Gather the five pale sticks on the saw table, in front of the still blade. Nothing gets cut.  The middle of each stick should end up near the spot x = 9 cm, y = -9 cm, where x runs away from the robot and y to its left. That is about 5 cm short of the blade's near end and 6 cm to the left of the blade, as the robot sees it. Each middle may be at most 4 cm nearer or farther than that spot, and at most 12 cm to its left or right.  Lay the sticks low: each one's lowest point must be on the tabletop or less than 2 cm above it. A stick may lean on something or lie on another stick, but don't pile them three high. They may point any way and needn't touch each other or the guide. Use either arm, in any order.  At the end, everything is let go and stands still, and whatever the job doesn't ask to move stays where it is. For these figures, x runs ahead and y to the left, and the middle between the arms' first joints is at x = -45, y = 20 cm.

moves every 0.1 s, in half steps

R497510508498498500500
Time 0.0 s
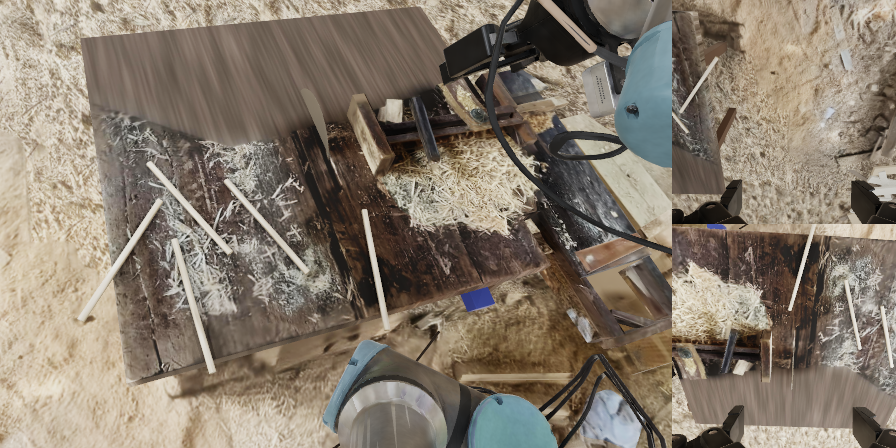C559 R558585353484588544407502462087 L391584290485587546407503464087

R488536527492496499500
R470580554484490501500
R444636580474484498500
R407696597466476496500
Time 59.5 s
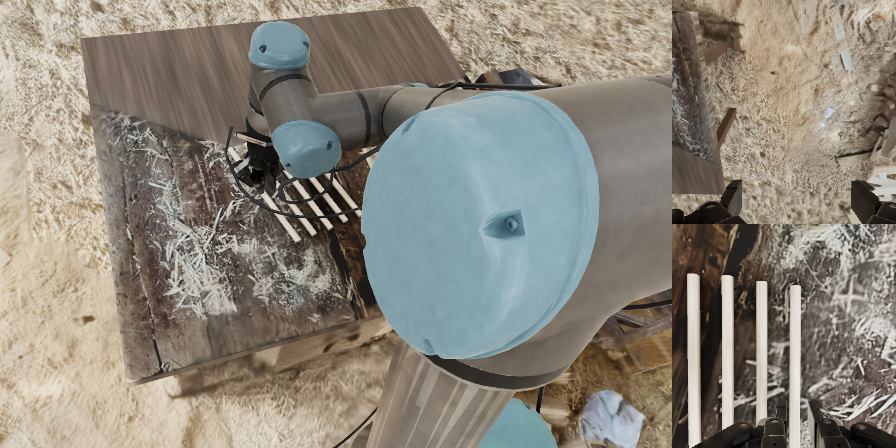C559 R505683373500600500419500441021 L391584290485587546407503464087

hold
R500466502500500500540
R500434500500500500540
R500392500500500500540
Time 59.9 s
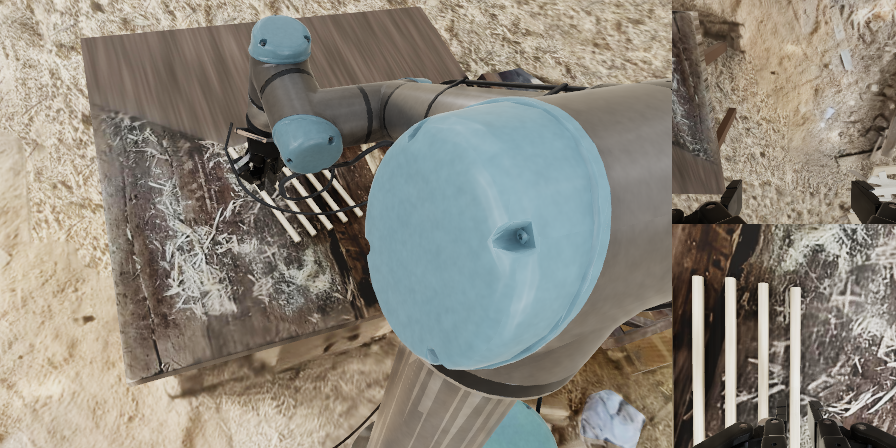C559 R505681373500600500419500441021 L391584290485587546407503464087

R500362500500500500540
R500356500500500500540
R500360500500500500540
R500382498500500500530
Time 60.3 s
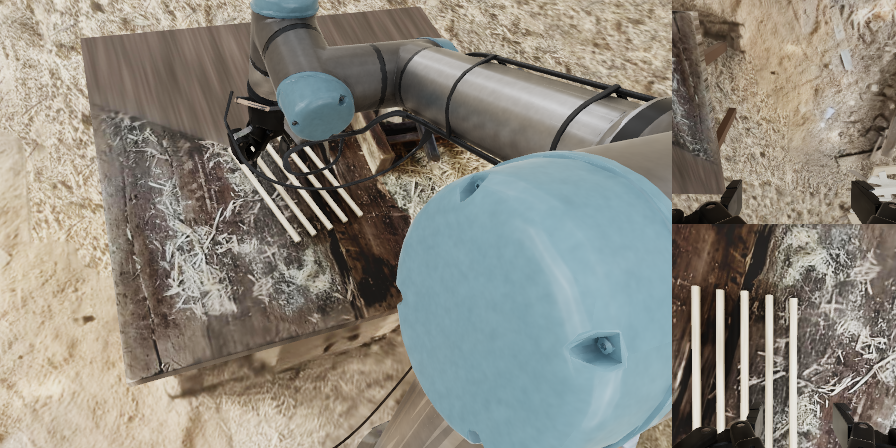C559 R505665373500600500419500441061 L391584290485587546407503464087

R500406498500500500527
R500436498500500500521
R500462500500500500510
R500480500
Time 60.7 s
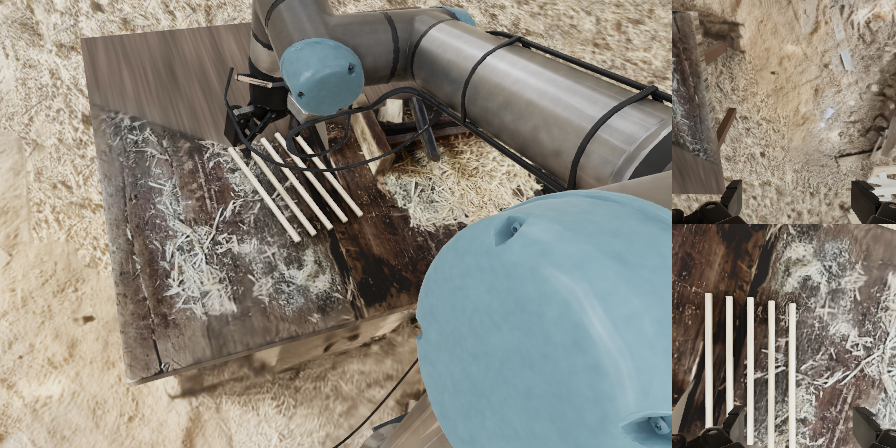C559 R505654373500600500419500441087 L391584290485587546407503464087

R500490500
R500496500
hold
hold
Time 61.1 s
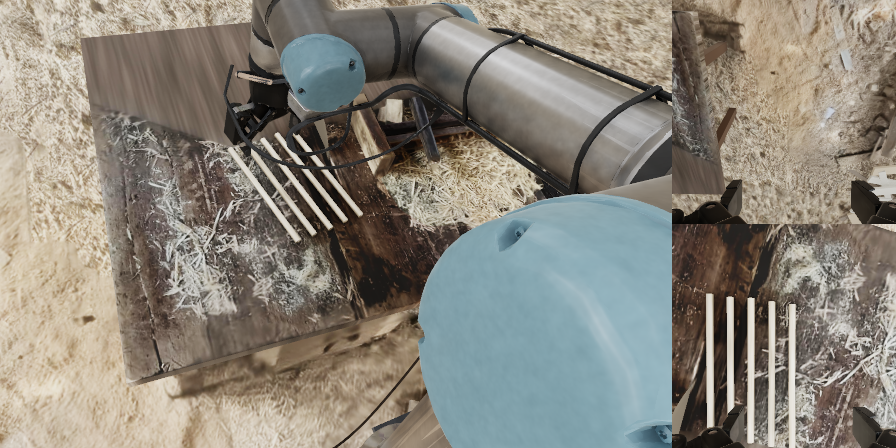C559 R505653373500600500420500441087 L391584290485587546407503464087

hold
hold
hold
hold
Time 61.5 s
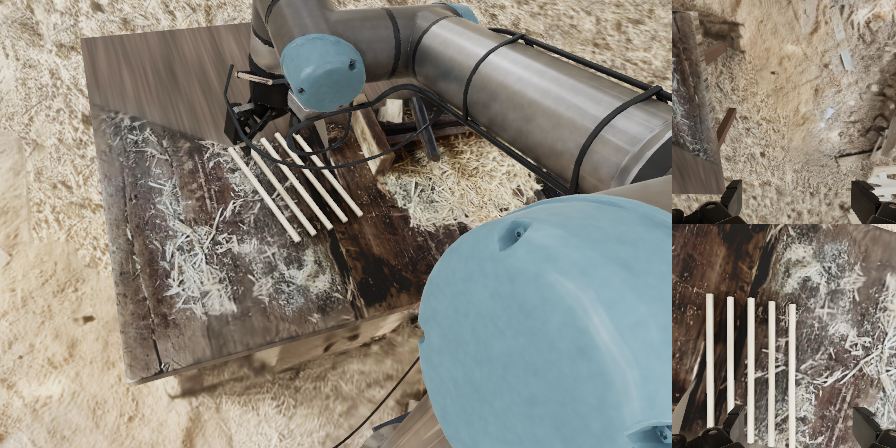C559 R505653373500600500420500441087 L391584290485587546407503464087

hold
hold
hold
hold
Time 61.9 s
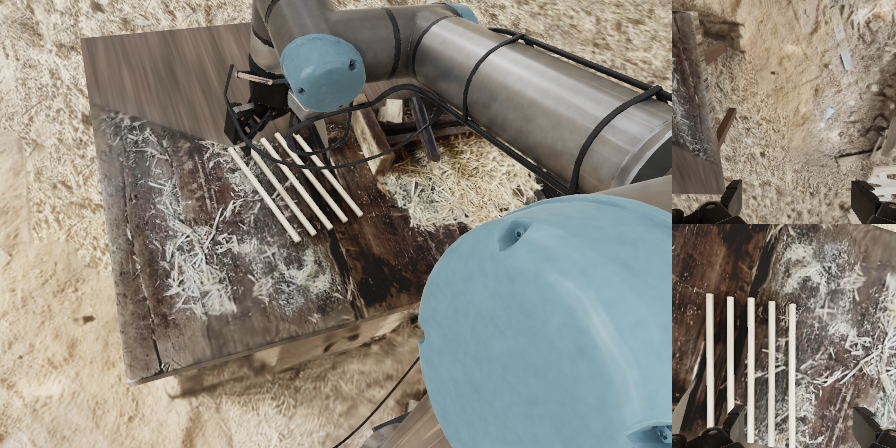C559 R505653373500600500420500441087 L391584290485587546407503464087

hold
hold
hold
hold
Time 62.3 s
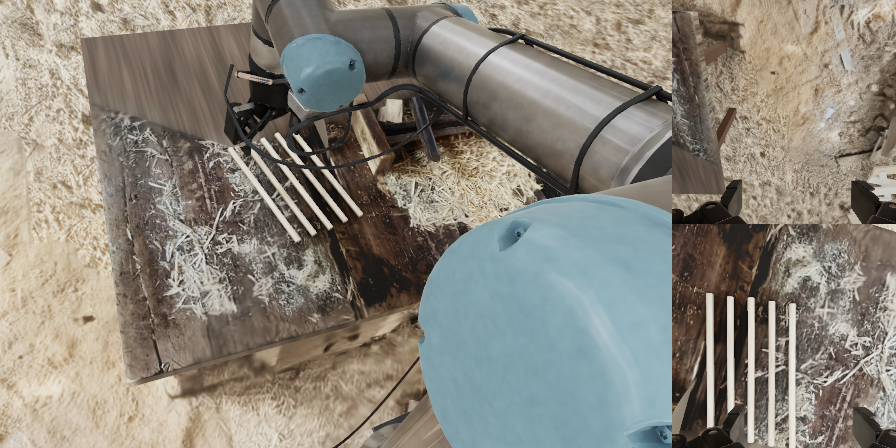C559 R505653373500600500420500441087 L391584290485587546407503464087

done
